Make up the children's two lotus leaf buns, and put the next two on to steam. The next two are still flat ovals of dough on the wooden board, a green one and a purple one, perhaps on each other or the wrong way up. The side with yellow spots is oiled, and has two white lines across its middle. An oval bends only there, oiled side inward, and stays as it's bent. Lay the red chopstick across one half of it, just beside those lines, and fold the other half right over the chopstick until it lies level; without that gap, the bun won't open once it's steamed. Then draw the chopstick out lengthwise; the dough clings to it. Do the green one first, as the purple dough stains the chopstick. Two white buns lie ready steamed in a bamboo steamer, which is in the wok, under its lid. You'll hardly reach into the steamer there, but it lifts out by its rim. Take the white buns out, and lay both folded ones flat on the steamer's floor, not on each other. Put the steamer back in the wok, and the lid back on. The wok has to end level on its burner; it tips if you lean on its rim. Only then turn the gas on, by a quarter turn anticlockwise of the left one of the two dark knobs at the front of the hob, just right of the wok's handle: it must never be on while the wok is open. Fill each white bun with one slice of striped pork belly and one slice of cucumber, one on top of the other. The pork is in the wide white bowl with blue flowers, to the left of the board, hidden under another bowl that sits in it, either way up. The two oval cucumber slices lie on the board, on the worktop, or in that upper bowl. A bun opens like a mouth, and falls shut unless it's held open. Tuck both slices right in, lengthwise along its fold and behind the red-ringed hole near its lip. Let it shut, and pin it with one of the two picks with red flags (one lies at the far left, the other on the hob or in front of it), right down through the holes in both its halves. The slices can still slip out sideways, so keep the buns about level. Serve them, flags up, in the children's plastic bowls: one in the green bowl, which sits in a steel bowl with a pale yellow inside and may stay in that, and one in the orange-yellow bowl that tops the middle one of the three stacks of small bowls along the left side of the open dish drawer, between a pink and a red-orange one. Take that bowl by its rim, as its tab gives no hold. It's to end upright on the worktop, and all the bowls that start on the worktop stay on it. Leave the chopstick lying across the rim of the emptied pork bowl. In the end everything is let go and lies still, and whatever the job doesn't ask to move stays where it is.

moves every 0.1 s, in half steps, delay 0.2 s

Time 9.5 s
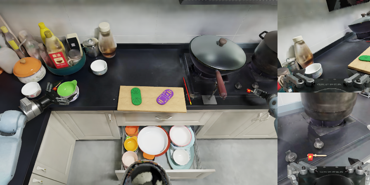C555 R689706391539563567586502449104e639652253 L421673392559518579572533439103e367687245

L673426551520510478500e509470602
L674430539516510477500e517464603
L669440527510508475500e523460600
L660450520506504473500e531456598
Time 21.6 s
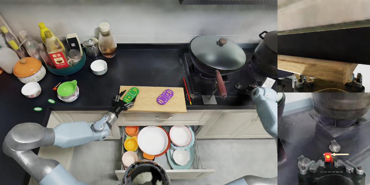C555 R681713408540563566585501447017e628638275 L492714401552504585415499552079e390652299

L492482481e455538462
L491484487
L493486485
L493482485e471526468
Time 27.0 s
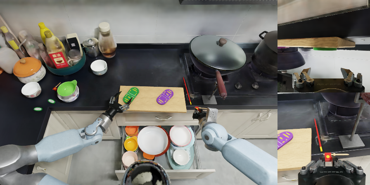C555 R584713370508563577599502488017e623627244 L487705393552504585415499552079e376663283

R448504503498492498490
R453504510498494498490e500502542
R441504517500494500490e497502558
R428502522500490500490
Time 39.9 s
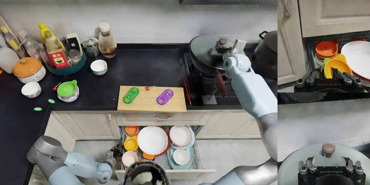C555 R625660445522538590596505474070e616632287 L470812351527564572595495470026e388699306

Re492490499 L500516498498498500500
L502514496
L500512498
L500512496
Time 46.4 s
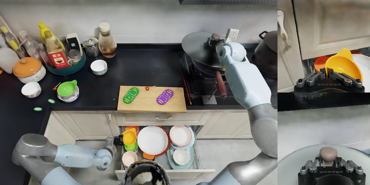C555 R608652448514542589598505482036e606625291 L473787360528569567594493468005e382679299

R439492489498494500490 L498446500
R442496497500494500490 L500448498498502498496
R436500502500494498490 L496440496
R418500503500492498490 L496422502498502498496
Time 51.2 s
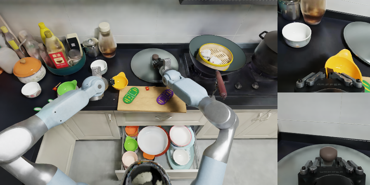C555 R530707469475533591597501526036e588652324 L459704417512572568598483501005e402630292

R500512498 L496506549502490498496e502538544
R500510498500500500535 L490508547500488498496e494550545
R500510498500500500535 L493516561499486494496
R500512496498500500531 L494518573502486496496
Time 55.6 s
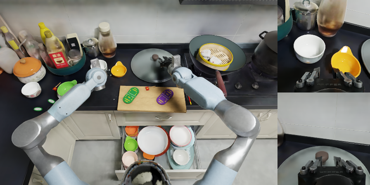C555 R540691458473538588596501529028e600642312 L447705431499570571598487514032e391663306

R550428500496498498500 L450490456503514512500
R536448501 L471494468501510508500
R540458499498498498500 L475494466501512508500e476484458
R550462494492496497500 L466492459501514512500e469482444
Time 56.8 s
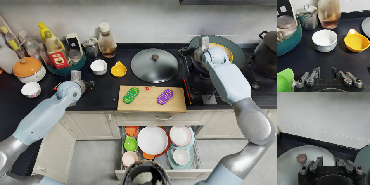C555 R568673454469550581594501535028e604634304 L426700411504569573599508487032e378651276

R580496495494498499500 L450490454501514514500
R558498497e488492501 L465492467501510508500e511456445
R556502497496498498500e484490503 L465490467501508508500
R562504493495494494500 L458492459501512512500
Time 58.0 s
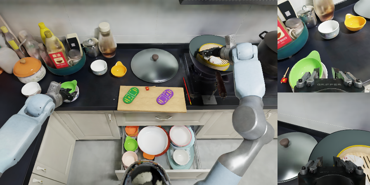C555 R598676450466560572591502541028e602637307 L407697392508569572590527465032e381637248

R516500499 L493500491500504502500e529464487
R512500499 L493500493e540450493
R510502499 L487500491
R510504499498498500500e487502511 L489500491498500502500
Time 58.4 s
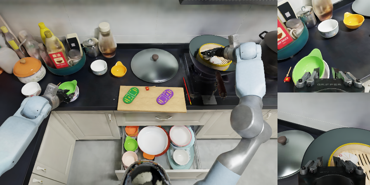C555 R602677450467561572591501541028e601638309 L405696390508569572588529463032e385631244

R512502499e483504514 L493498493e534464495
R514502501 L494498495500502502500e542454496
R506498501 L492502495
L496506496
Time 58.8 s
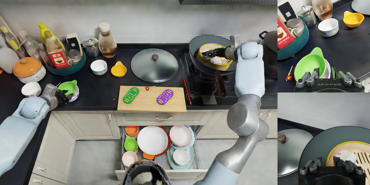C555 R604677449466562571591502542028e600639310 L404695389507569572588530462032e390626243

hold
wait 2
R492528505 L501520516
R487558509 L505538534
R486564505 L507542534
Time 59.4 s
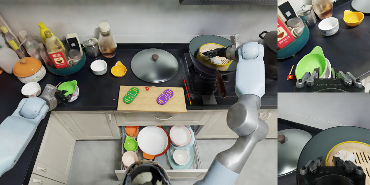C555 R604678450467561572591501542028e600639311 L403697389507569572588530462032e392623245

R489552507 L504532528e514488541
R491542511 L502524528e517486539
R493530509 L500524524
R496516502e491500507 L502522522
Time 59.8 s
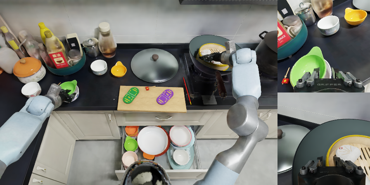C555 R602690452466562571591501542028e600641311 L405704396508569572588530462032e393623253

R498502502500500500473e488496505 L501512516
R502502500500500496473 L501508510
R500498500500500498483 L501502506502500498468
R500498498500500500492 L500500502500500498468
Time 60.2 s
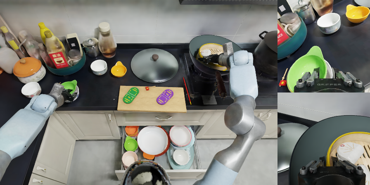C555 R601692452466562571591501542009e599641312 L405708399507569572588530462027e393623257

R502498500500500500492 L500498500500500500478
R502498500500500500492 L500500500500500500493
L500500500500500500493
L500500500500500500493
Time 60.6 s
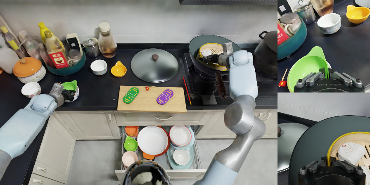C555 R601692452466562571591501542009e599640312 L405707399508569572588529462008e393623258

hold
L502500500
R502486500505500488492 L502500500
R502474500512500475492 L500498500
R496448500514498473492 L500474500
R490432499512498477492 L500448500
R494418499509500487492 L501426506e531470485
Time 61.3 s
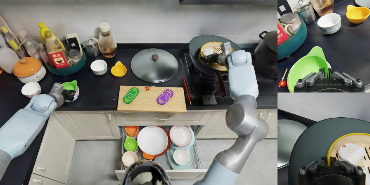C555 R602688452475562574590487542009e598636309 L405707398508570571588529462008e394622257

R495412494 L501422506e537468487
R502428496 L494454503
R502446500 L494482503
R500464500
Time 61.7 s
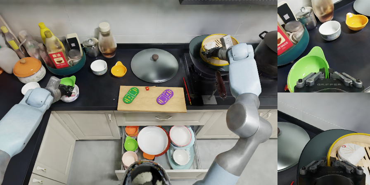C555 R602674451478561576589481541009e595630306 L405694399508569572588529462008e398618256

R498472500
R500472500 Le516488503
R498476500 Le518486504
R498476502e484494503
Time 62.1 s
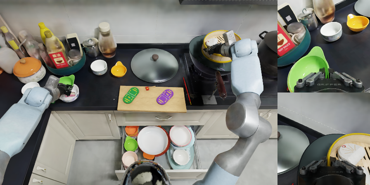C555 R602670451478562576589481541009e594629306 L405694399508569572588529462008e399617255

R498478500e482494504
R500478502
R500478500
R498482502
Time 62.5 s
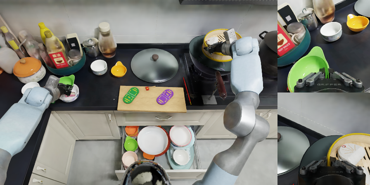C555 R602668450478562576589481541009e592629307 L405695399508569572588529462008e401616256

R498488502
R498490502 Le508494501
R498494502 Le508494501
R496494502
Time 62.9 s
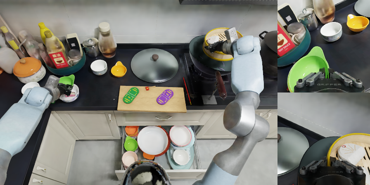C555 R602667450478561576589481541009e592629307 L405694399508569572588529462008e401616256

R498494500
R498494500
R498494502
R498494502
R498494502
R498496500
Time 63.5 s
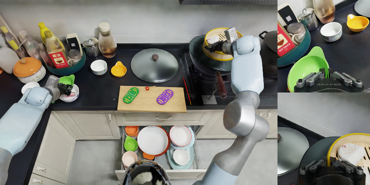C555 R602666450478561576589480541009e592629307 L405694399508569572588529462008e402615256

R498496500
R498494500
R498492502
R498492502
R498494502
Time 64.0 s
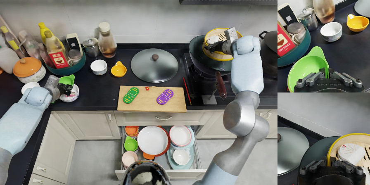C555 R602667450478561576589481541009e592629307 L405694399508569572588529462008e402615256

R498496502
R498496500
hold
hold
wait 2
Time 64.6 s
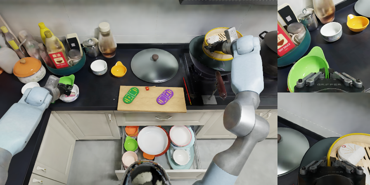C555 R601666450478561576589480541009e591627305 L405694400508569572588529462008e403615259

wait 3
R475488490500496500492 L506500528
R448478480500490500492 L513500555
R433470474502488500492 L518500569500498500493
R456484482500492500492 L510498543
R456498482500494500492 L510500541
R442506477500492500492 L513498555500498502493
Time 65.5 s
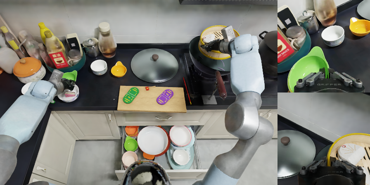C555 R592661447474560576586480546009e590623302 L407695409508569572588529463008e405616267

R423502471500488500492 L518500567e532500565
R446500481498492500492e481480484 L512498543
R450502482498494500492e483482485 L510502543502498500493
R444504477500492498492 L513504555
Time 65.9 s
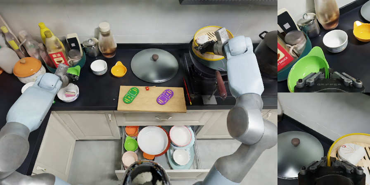C555 R581661442470560574584480551009e588618297 L410695419506569572588529464008e408616277

R429502470500490500492 L518508567500498502493
R448502480500492500492 L512502543e526506544
R450502480500492500492 L509522529
R442504477500492500492 L504544528500498500493
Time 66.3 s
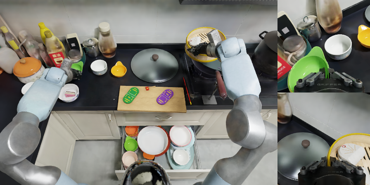C555 R570662438466560572581479555009e585614293 L413696430505569572589530465008e412619287

R423500471500490500492 L506564528
R448500480500492500492 L508540519
R452502480500494500492e505494488 L505528510
R442502477500492500492e507494483 L503524508
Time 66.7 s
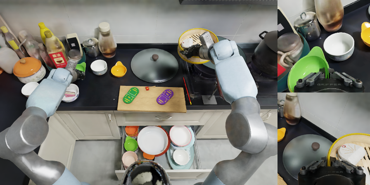C555 R559662434463560571578479559009e583612290 L413706434505570572589529466008e413621292

R423500469500488500492 L502536504500498500493
R452502480500492500492 L496528502
R452502480500494500492 L498520500
R442502477500492500492 L500514502
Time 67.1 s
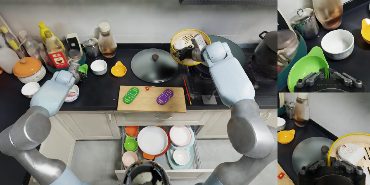C555 R548662429459560569574478563009e583610287 L414711435504569572590529466008e413623295

R421500471500488500492e501496490 L500518500
R448500480500492500492e510500495 L498514500
R452504480500494500492 L500508500
R444506477500492500492 L500504500
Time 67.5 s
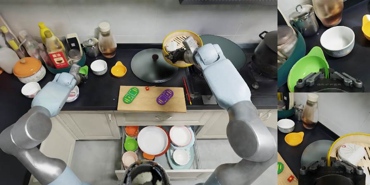C555 R537662425455560567571478567009e582609285 L414714435504569572590529467008e413624296

R425506470500488500492 L500506500
R450504480500492500492 L500506500
R452506482500494500492e510504501 L500504500500500500523
R442508479500492500492e512504503 L498504500500500500523
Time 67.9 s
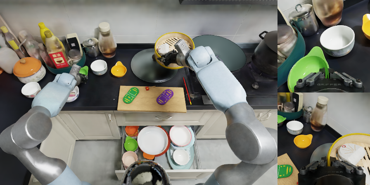C555 R526663421452560564567478571009e581608284 L414714436504569572590529467008e413624296

R425514470498488500492 L498504498500500500519
R452514480500492498492 L500502500500500500507
R452514482500494500492
R444516479500492500492e505506508
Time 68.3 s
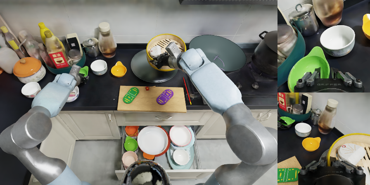C555 R515665417449560562563477574009e581608284 L414714436504569572590529467029e413625296

R425518470500488500492e505506512
R452514480498492500492
R456518482498492500492
R444522479500492500492
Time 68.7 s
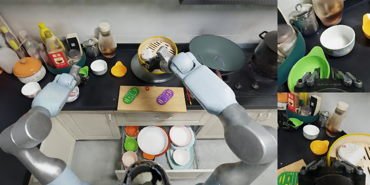C555 R504667413446560559559477577009e580609286 L414714436504569572590529467029e413625296

R427528472500490500492e500510518
R452520478500492498492e512512519
R456520480498492500492 L496478482
R446520481500492500492 L495454464
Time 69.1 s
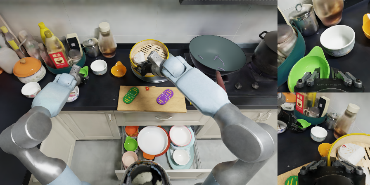C555 R494671409443560557555476580009e579609288 L414714436504569572590529467029e412624295

R429528474500488500492 L492436459
R450520480500492500492e504514522 L496458472
R456520484500494500492e508516525 L488472475496508496540
R444520479500490500492 L479476468489514493540
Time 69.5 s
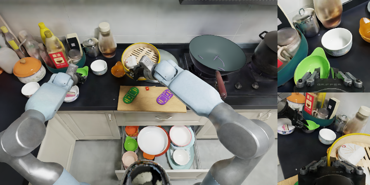C555 R484675405440560554550476583009e577611291 L413705430504569573590530467029e411620288

R429526470498488500492 L461462471491514493540
R454518480500492500492 L475470484496508496522
R456518484500494500492e504518528 L471474484495510494511
R444522481500492500492e501524534 L472476474491518493500
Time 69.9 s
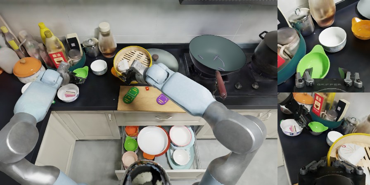C555 R473678401437559550546476586009e576613295 L409701424514573567587523457076e408620285

R427526470498488500492 L452468474491516493500
R454516482500492500492 L469478485494508495500
R457512486502492500492e496518526 L469478485494508495500
R446518483502492500492e493524533 L470480475489516493500
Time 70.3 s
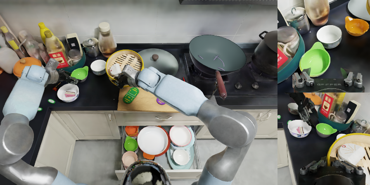C555 R462682397435560546541476588009e573616300 L404697419525576560583516446078e405622285

R429526472498490500492 L454472474491518493500
R454516482500492500492 L465480485496510496500
R459514486500492500492 L467480487494508497500
R446518483500492500492e487528533 L472478474489516493500
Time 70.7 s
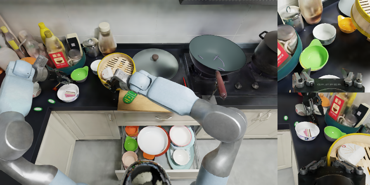C555 R452686393433560543535475590009e570619305 L399693413534578552577508436078e403626288

R429524472500490500492e481534540 L456472476491518493500
R454514480500492502492 L465480487496510496500
R459516486500492500492 L480490502
R448524484500492500492 L500496502
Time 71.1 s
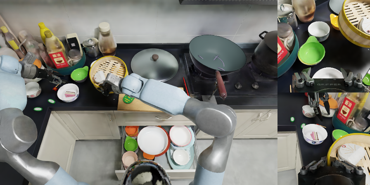C555 R442690389430560540530475592009e566623310 L393690408543580542569500428078e402631293

R431534472500488500492e471538537
R458520484500492500492e493536535
R479534494498496502492
R484554497500496502492
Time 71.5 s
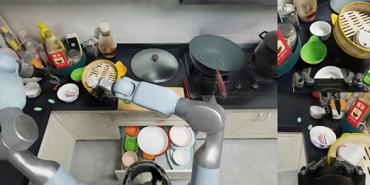C555 R431696386428560536525474593009e561628315 L393689408543580542569500428078e402632295

R483576489500494500492
R491554491e507546534
R498548496490498501492e517556539
R496550496481500508492 Le490506497
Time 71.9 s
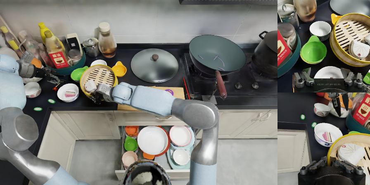C555 R429707385427560533522474594009e561636321 L393689408543580542569500428078e401632294

R498550496473500508492 Le490508497
R500532498467500509492
R503514508480500506492e512542521
R503510508494500503492e511532515
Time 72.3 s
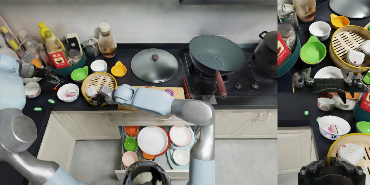C555 R428715384424561522522493597009e563644326 L394689408544580542569500427078e401633294

R500510498498500500519 L496500500
R502510496498500500519
R502510496498500498516
R502510496498500498505
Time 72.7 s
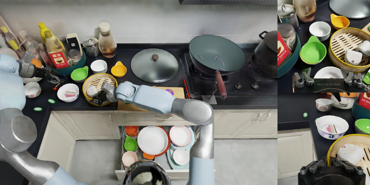C555 R428715385423560522523494597023e564647327 L394689409543580542569500428078e401633294

R502508496
R502506496
R502506496
R502506496
R501506494
R501506494
R500504496
R506488495
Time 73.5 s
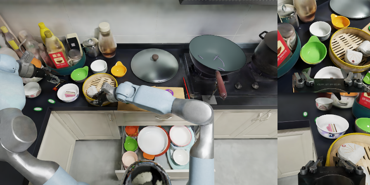C555 R428715385424561522523494597027e564647327 L393689409543580542569500428078e401633294

R508474495
R508468495
R508476495
R508482495
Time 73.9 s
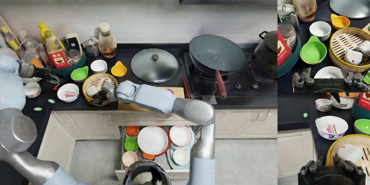C555 R429711385424561522523494597027e565645326 L393689408543580542569500428078e401633294

R506486495
R503490494
R504492496
R503492494
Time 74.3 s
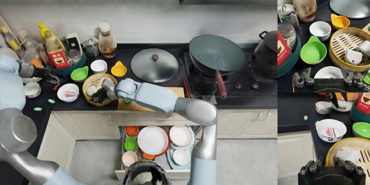C555 R431708385424561522523494597027e566644325 L393689408543580542569500428078e401633294

R504492496
R504492496
R502494496 Le490506497
R502498496 Le490506497
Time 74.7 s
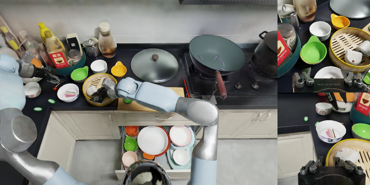C555 R431706384424561522523494597027e566643325 L393689408543580542569500428078e400633294

L504498502
hold
R500502496
R500502496
